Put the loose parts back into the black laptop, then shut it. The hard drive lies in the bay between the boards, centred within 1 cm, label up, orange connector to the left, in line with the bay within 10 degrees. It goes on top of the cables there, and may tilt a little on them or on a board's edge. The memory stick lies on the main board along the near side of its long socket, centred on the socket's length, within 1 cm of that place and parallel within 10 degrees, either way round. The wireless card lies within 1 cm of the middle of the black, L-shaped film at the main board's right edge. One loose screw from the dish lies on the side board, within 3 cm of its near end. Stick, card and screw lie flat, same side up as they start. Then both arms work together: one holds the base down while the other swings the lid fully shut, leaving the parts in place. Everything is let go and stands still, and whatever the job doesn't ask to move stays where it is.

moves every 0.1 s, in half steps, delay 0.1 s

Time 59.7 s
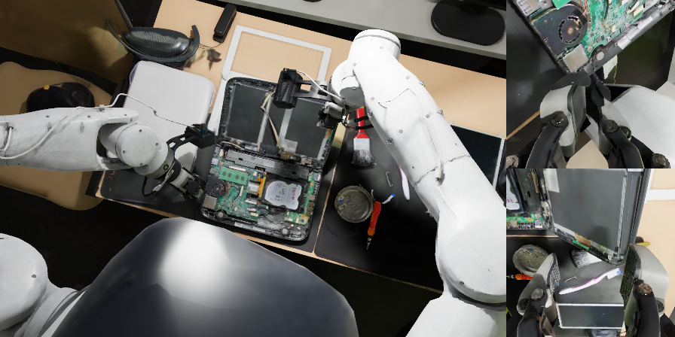C580 R543714321486599502522502597060e577629248 L480739278548583472571444457000e382647281

R444494538502500506500 L488516496493468488500
R465496522 L492510496495482493500
R471498519501500502500 L492510496496484495500
R470500524501500504500 L496510501499480492500
R463500522 L490512497498482494500
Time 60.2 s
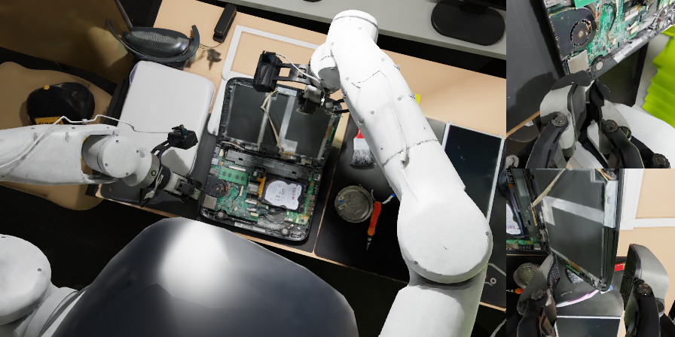C580 R532713328482598502522502598060e567632253 L478742278561577481573437475000e377646276

R480502514 L494508496497490497500
R488510509 L497512497
R494516507 L499518503501498497500
R495518504 L499520503
R497514503 L498518501
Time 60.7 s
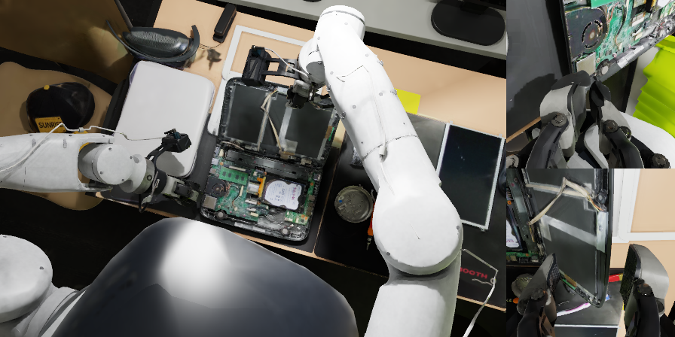C580 R528715331481598503522502598060e560635254 L477746277564575484573434481000e377647275

R497512503501500502500 L501516502500498500500
R497512503 L501516502
R497514503 L498514501
R496512501 L498512501500498500500
R498506501 L499508503
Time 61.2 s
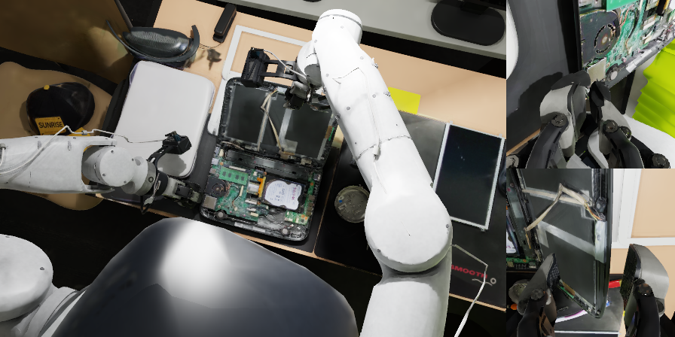C580 R527718332480598503522502598060e559637255 L477749277564575485573434482000e378649275

hold
hold
hold
hold
hold
hold
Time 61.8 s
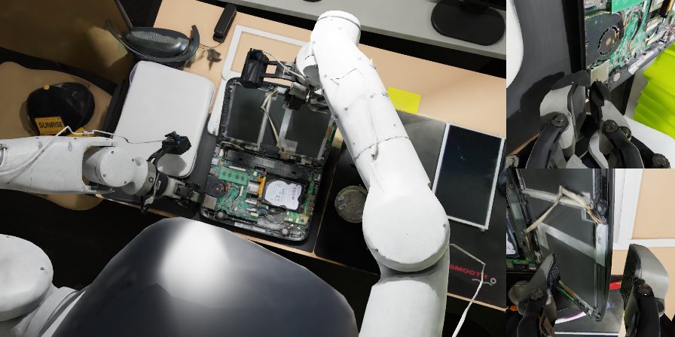C580 R526719332480598503522502598060e558638255 L477750277564575485573434482000e378650275

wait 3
R500512500 L500506500
R500526500 L500512500
R499532496 L500510500
R499528496 L500504500
R499522496 L500502500
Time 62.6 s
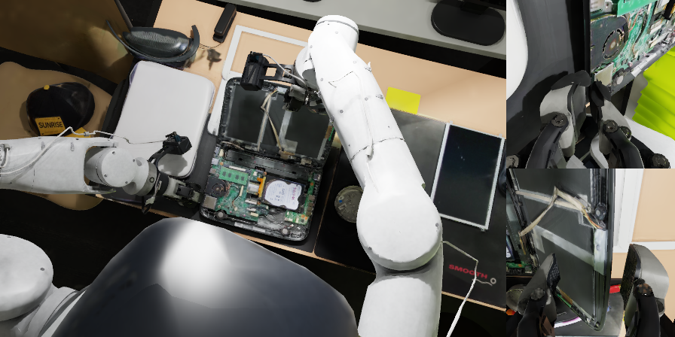C580 R527723332480598503522501598060e557640255 L477752278564575485573434483000e379651275

R499514498
R499512498 L498502501
R499514498 L497504499
R499518498 L497504499
R499518498 L496504500
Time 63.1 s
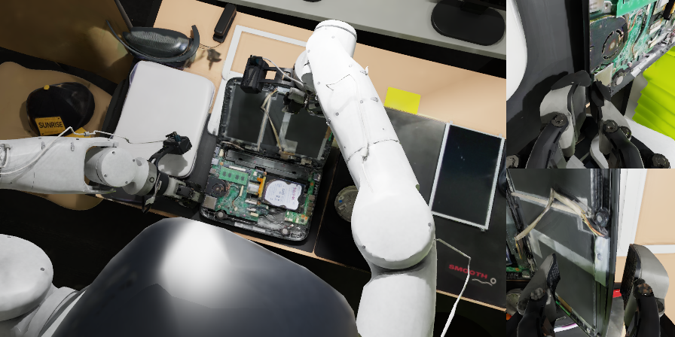C580 R527726332480598503522501598060e556642255 L477752278564575485573434482000e379651275

R499514496 L496504500
R499508496 L496504500
L496504500
L496504500
L496504500
L496504500
L496504500
L496504500
L496504500
R495482481 L496504500
R492462460 L496504500
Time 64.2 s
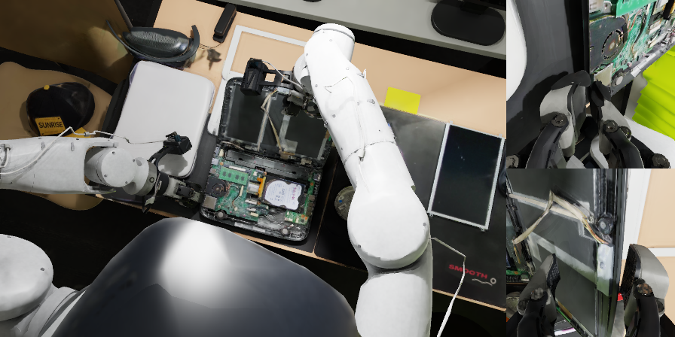C580 R526728331480598503522501597060e557642254 L477752278565575485573434482000e379651275

R486444445 L496504500
R481440439 L496504500
R479448437 L496504500
R480458441 L496504500
R482466441 L496504500
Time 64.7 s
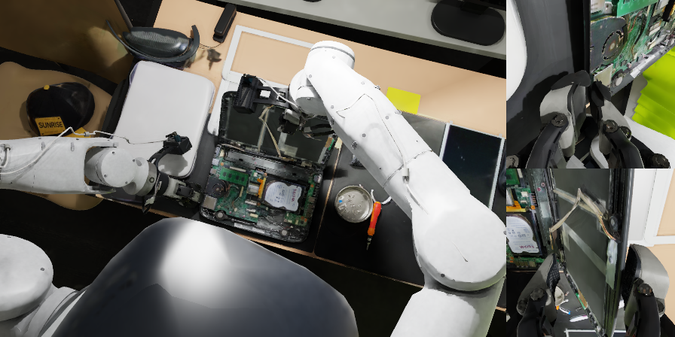C580 R524717317480598503523501597060e574631250 L477752278565575485573434482000e379651275

R481468439 L496504500
R482474436e540492476 L496504500
R482478436e538500475 L496504500
R480486435 L496504500
R479492433 L496504500
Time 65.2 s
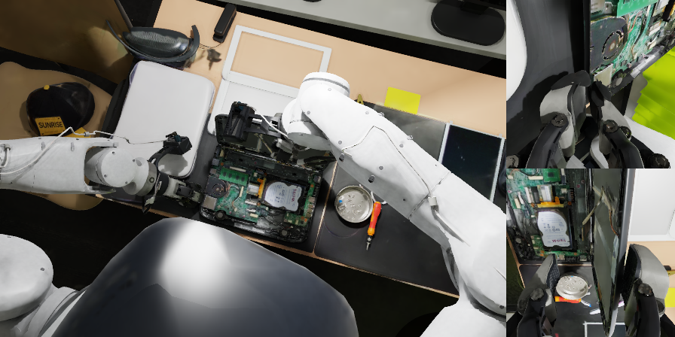C580 R520711302480598503523501597060e584627244 L477752278565575485573434482000e379651275

R481498432 L496504500
R483504432 L496504500
R483510432 L496504500
R484516434e520520484 L496504500
R484522435e519528487 L496504500
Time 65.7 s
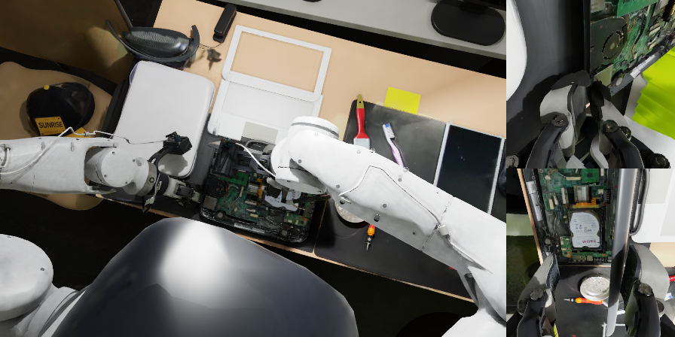C580 R516712285480598504523501597060e590627239 L477752278565575485573434482000e379651275

R484528434 L496504500
R485534437 L496504500
R486538439 L496504500
R487544443 L496504500
R488548445 L496504500
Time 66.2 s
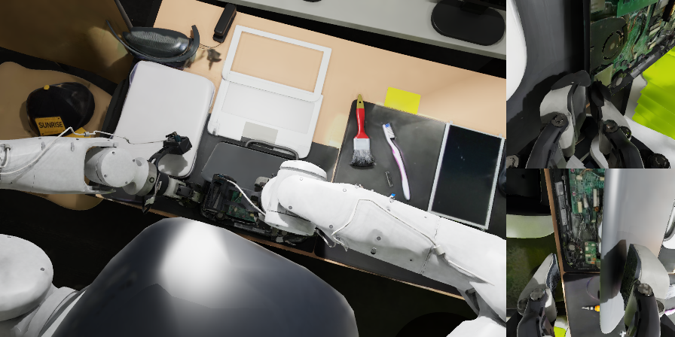C580 R512720271480598504522500597060e592633237 L477752278565575485573434482000e379651275

R490552450 L496504500
R489556453e499546496 L496504500
R491560459e497550497 L496504500
R492560460 L496504500
R495536476 L496504500
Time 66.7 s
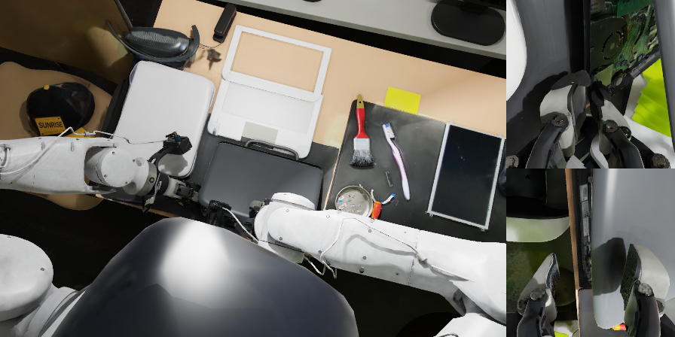C580 R510733261480598504522500598060e592642237 L477752278565575485573434482000e379651275

R496534484 L496504500
R496540491 L496504500
R499540485 L496504500
R501526491 L496504500
R500522496 L496504500
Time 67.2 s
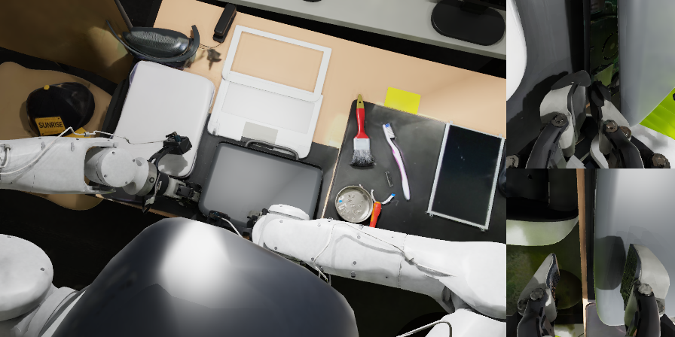C580 R509742257480598503522501598060e590647237 L477752278565575485573434482000e379651275

R499522498 L496504500
R499520498 L496504500
R499516498e498518494 L496504500
R499516498e500518494 L496504500
R499516498 L496504500
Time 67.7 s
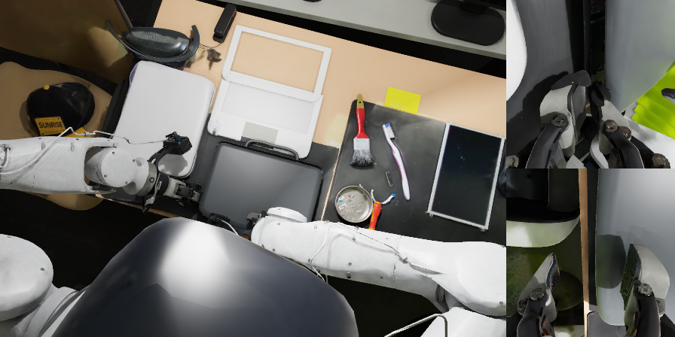C580 R508747256480598503522501598060e590650236 L477752278565575485573434482000e379651275

R502512499 L496504500
R502510499 L496504500
R502508499 L496504500
R501506502 L496504500
R501504502 L496504501
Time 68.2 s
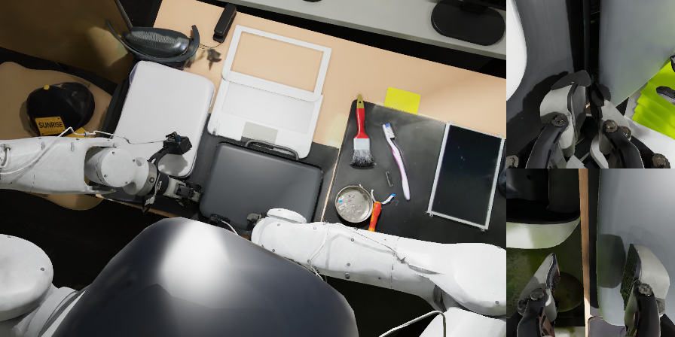C580 R508749256480598503522501598060e589652236 L477752278565575485573434482000e378650275

R502504499 L496504500
R502504499 L496504500
R502504499 L496504500
R502504499 L496504500
R502504499 L496504500
R502504499 L496504500
R502504499 L478480504500500500514
R502504499 L460458508500500500507
R502504499 L458440514500500500528
R502504499 L467432514502500499524
R502504499 L468432516501498497516
R502504499 L485456510
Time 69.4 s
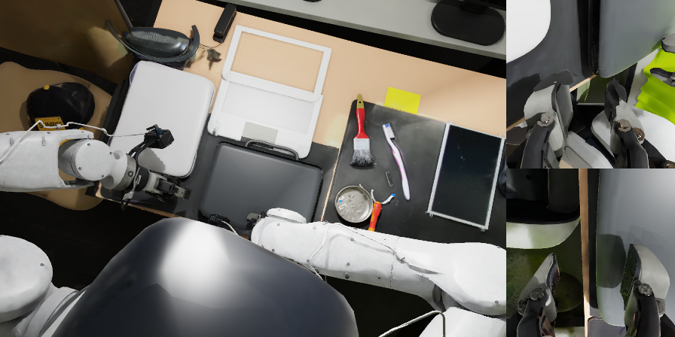C580 R508749256480598503522501598060e590651236 L467741279564575484573434483029e372640271

R508474499 L483454511502500499530
R512444498 L473436508502502499530
R525432499 L479454512502500499519
R537440497 L498482507
R539452496 L507492502
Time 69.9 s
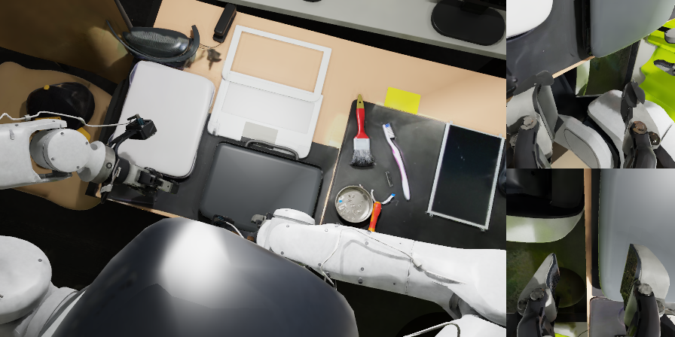C580 R512739254480598502522502598060e594646233 L461731281564576485574435483059e367630265

R531462497e530482467 L505494502
R525470499e526490471 L504494500
R521474499 L504494500
R518478497 L504494500
R515482499
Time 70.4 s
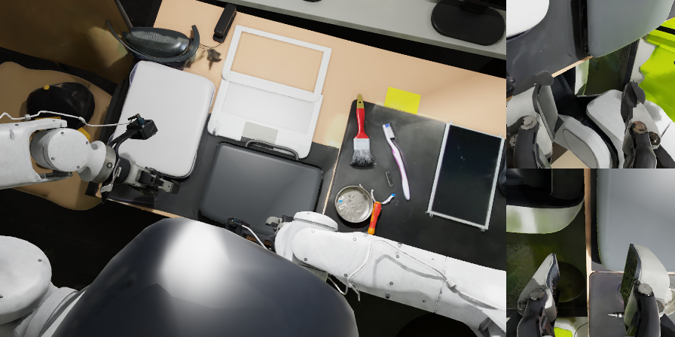C580 R519731253480598503522502598060e601641226 L462730281564575485573434483059e367630265

R511486500
R511488500
R511488500
R511488500
R509488501
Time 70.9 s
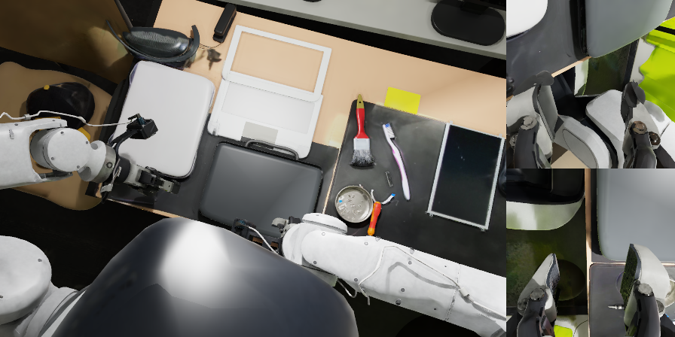C580 R522728252480598503522502598060e603639223 L462730281564575485573434483059e367630265

R507492502
R503496501
hold
hold
hold
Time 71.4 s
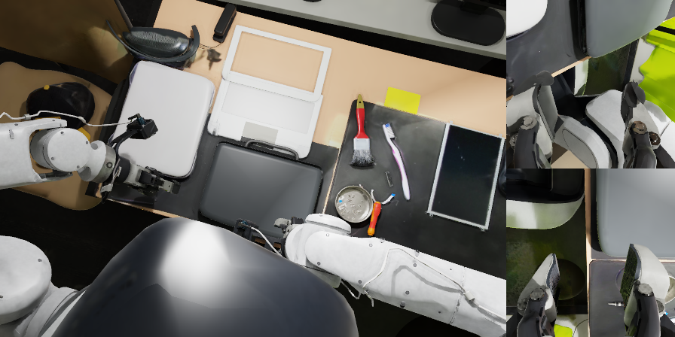C580 R523727252480598503522502598060e604638222 L462730281564575485573434483059e367630265

hold
hold
hold
hold
hold
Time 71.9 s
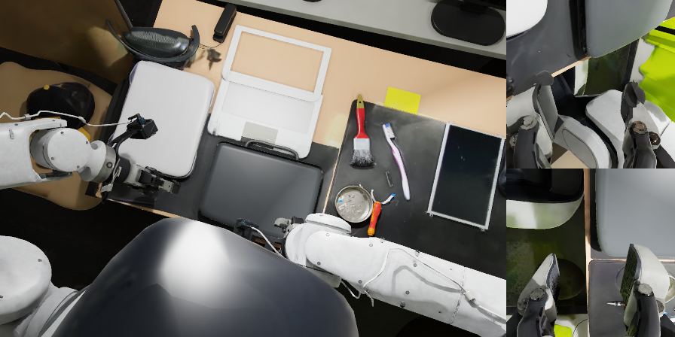C580 R523727252480598503522502598060e604638222 L462730281564575485573434483059e367630265

hold
hold
hold
hold
hold
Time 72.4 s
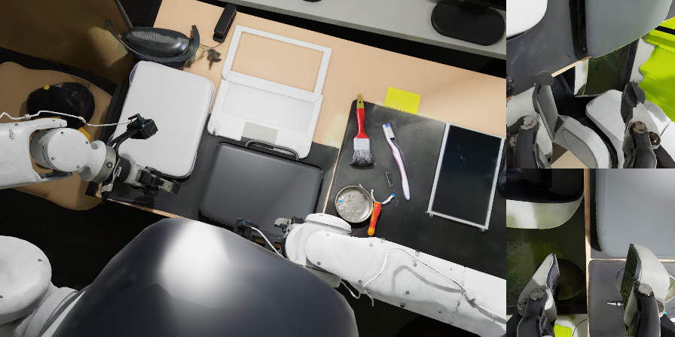C580 R523727252480598503522502598060e604638222 L462730281564575485573434483059e367630265

done
